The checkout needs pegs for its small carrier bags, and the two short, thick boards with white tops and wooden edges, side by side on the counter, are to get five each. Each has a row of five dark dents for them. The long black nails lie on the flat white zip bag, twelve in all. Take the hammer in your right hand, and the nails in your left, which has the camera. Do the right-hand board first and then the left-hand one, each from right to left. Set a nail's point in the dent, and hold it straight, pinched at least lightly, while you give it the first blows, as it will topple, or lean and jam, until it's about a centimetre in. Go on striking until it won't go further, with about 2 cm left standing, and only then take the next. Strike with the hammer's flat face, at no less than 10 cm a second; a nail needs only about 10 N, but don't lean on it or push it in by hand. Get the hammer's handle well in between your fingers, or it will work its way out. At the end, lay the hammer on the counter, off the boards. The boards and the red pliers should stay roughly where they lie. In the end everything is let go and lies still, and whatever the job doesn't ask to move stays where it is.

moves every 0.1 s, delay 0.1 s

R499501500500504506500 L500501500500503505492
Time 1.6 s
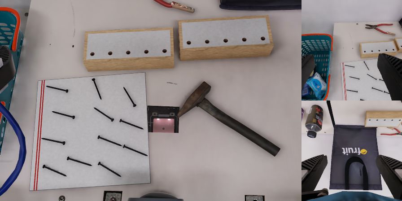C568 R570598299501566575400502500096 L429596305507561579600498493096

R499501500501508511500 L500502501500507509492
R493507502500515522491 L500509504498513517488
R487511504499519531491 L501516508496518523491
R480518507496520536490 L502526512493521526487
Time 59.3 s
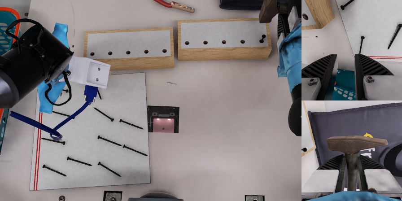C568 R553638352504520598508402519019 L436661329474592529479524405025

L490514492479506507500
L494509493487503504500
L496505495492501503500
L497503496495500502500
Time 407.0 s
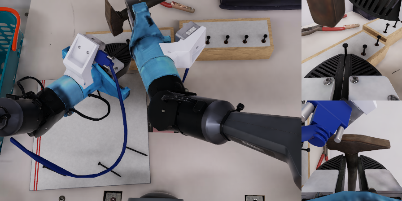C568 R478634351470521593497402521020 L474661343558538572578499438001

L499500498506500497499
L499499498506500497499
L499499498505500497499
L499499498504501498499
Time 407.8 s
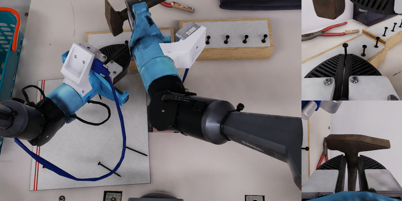C568 R478634351470521593497402521020 L473661343560528575578500438001

hold
R499498500500501498490
R498496500501502495490
R499496500501502496490
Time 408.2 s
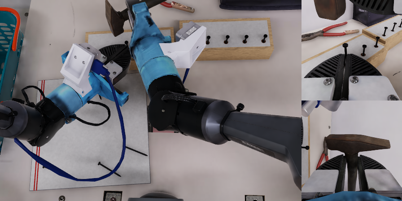C568 R479635351471522593495402521020 L473661343560528575578500438001

R498494500
R506540496495502497490
R515587493489504494490 L500500500501500500499
R505534497495501498490
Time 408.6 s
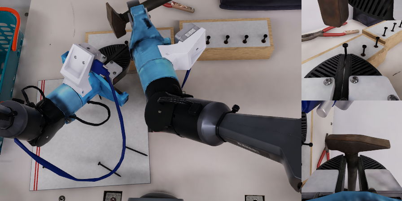C568 R480640351474524594491403522020 L473661343560528575578501438001

R490462502504498504490
R487454501505495501490 L500497501
R490462501504497503490 L500498501
R503525496496500499490 L500500501
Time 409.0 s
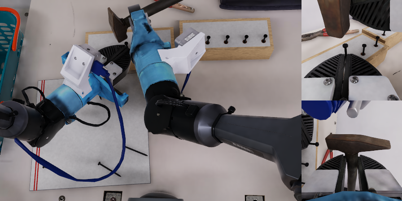C568 R479638351474523594491403521020 L473661342560528575578501437001

R513586491487502494490 L500502501
R504536496494500498490 L500502501
R490463501503497504490 L500502501
R488453502505496501490 L501497502
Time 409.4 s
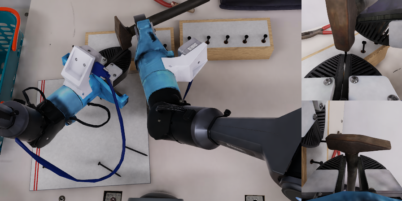C568 R481646350476526593492404525020 L473662342560529575578501437001

R491462502504497502490 L501497502
R495479501503499502490 L501498502
R497494500 L500498502
R498497500 L500498502
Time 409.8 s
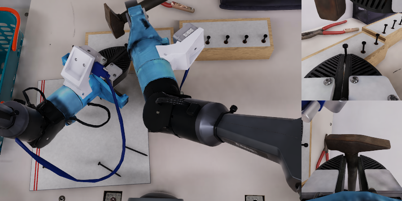C568 R479636351473522594491402520020 L473662342560528575578501437001

R498497500 L500498502
R497497500 L500498501
R497497500 L500498501
R498498500
hold
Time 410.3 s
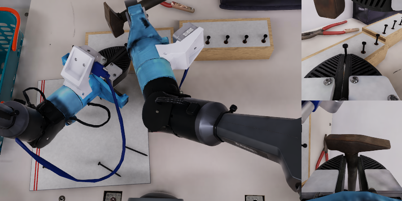C568 R478635351473522594492402520020 L473662342560528575578501438001

hold
hold
hold
hold
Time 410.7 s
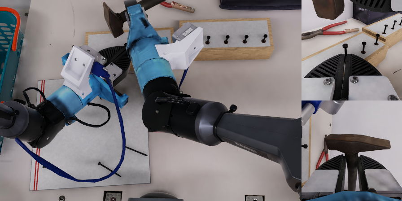C568 R478635351473522594492402520020 L473662342560528575578501438001

L500499501500500500519
L500499501500500500519
L500501500500500500513
L500504497
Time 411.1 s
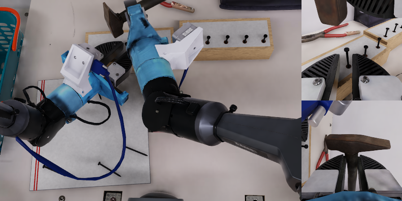C568 R478635351473522594492402520020 L473661343560526576579501438018

L500504497
L500505497
L500505497
R500499500 L494500486498499500500
R499497500 L488496476498498500500
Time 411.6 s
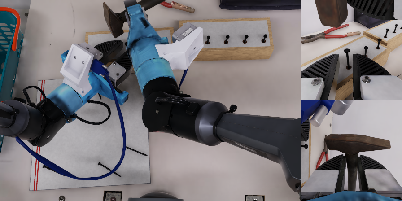C568 R478635351473522594492402520020 L473661343560526576579501438019

R499498500 L479491468493492500500
R499498500 L473487466488486499500
R508541496494502497490 L470491466482481495500
R517584493488504494490 L470498467477478490500
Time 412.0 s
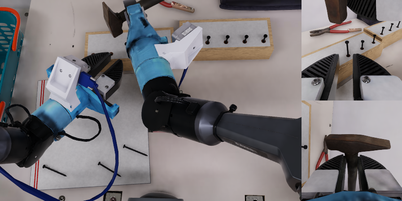C568 R478635351473522594492402521020 L466656333552531579584498446019

R508538498495502497490 L474503466475478486500
R496475503503499501490 L478505465474478482500
R493454505507498502490 L484507463473479480500
R495463504506499502490 L488508462473480478500
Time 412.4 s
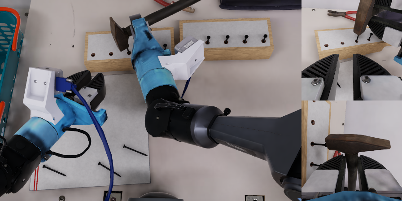C568 R479643350473527593491404525020 L458654323538545581592475470019

R508527498497502497490 L494509461472482477500
R519586493489504492490 L499507461472483477500
R510541498495502496490 L505505461471484478500
R497476503503500501490 L507505461470485479500
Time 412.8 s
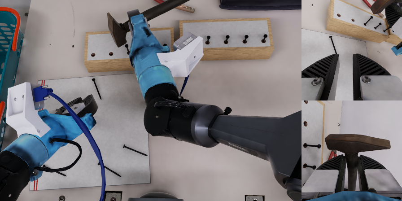C568 R479646350474528593492404526020 L455657310535560572586449501019

R493454505507499501490 L508506463468485483500
R496463505506500501490 L509506463467487486500
R509529498497502497490 L511506465464487489500
R520591492488504492490 L512507465463488491500
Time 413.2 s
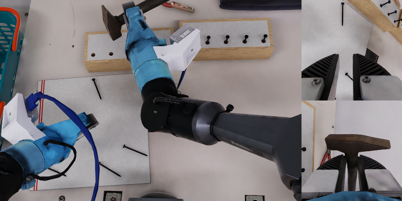C568 R477638351472523593493403522020 L457658298536576554573441535019

R511546497494503496490 L512508468462488494500
R498477502503500501490 L511510469461487497500
R500458504506498500490 L510511472461487499500
R508466505505500501490 L509511475461487501500
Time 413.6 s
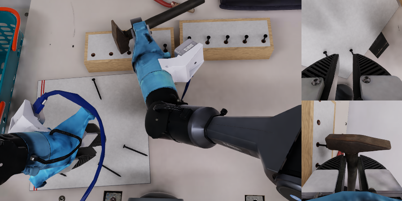C568 R479647350474528592491404527020 L461660288535590525563457565019

R517483505503501500490 L507511479463488502500
R521498505 L506510482466489503500
R519504504 L504508486473492502500
R514504502 L503505489480494502500
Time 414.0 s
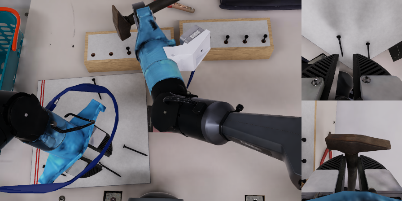C568 R482639351473524593492403522020 L463664283531595494554488583019

R508502501 L502502492488496501500
R504501500 L501500494493498501500
R503502500 L500499495495498501500
R504502501 L500499496496499500500
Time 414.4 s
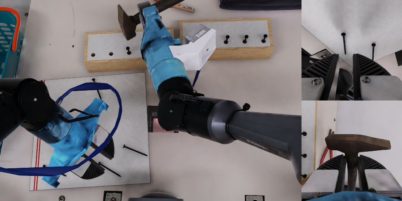C568 R484639351473524593492403523020 L464665282530594485551497586019

R504502501 L500499496496499500500
R504502500 L500499496496500500500
R503502500 L500499497497500500500
R502501501 L500500498
